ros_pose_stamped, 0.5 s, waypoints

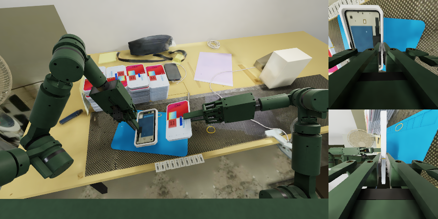R 455 -88 131, 4 94 -34, -2 -34 -94, 9. L 458 114 72, 0 -29 -96, -2 96 -29, 3. Base. Head 0 50. Camera 114 1 588, 64 0 -77, 0 -100 0
right_pose: {position: {x: 0.4547, y: -0.0876, z: 0.1314}, orientation: {x: -0.817, y: 0.018, z: -0.010, w: 0.576}}
right_gripper: {position: 0.0087}
left_pose: {position: {x: 0.4576, y: 0.1137, z: 0.0719}, orientation: {x: 0.008, y: -0.989, z: 0.148, w: 0.001}}
left_gripper: {position: 0.0030}
base: {forward: 0.0000, left: 0.0000, turn_left: 0.000}
head: {pan: 0.000, tilt: 0.873}

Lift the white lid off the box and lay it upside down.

right_pose: {position: {x: 0.4532, y: -0.1021, z: 0.1322}, orientation: {x: -0.818, y: 0.170, z: 0.081, w: 0.543}}
right_gripper: {position: 0.0026}
left_pose: {position: {x: 0.4577, y: 0.1136, z: 0.0718}, orientation: {x: 0.008, y: -0.989, z: 0.148, w: 0.001}}
left_gripper: {position: 0.0000}
base: {forward: 0.0000, left: -0.0001, turn_left: 0.000}
